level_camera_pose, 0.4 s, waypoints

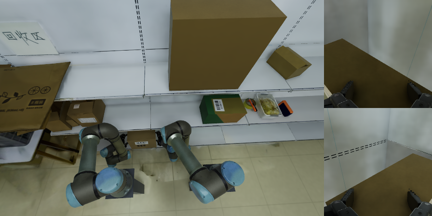R -77 1444 554, -51 61 61, 5 73 -69, 88. L -372 1442 531, 50 56 66, -6 -74 67, 88. Camera 1757, -1 85 53, 100 1 0
R481861388449561561505573431088 L407861383550556566494426567088

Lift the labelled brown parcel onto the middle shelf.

R486857387448560560506573432088 L413857381551556566494426567088
